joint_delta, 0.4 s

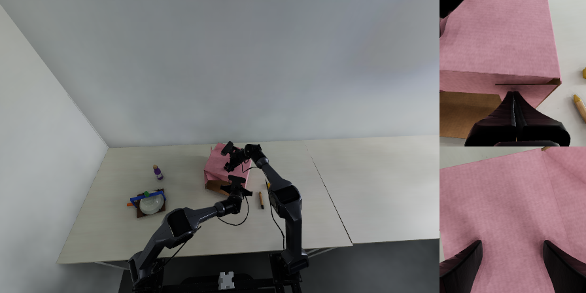R joints 19 123 -106 24 55 -49, 483 -80 157, 28 41 -87, 82 -57 0, 69. L joints -63 127 -91 62 38 -91, 368 -119 111, 72 -21 -66, -28 -96 1, 0. Camera -76 10 987, 64 -4 -77, -4 -100 2

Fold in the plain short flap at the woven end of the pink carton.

R498519515497513496501 L490481525493504494500
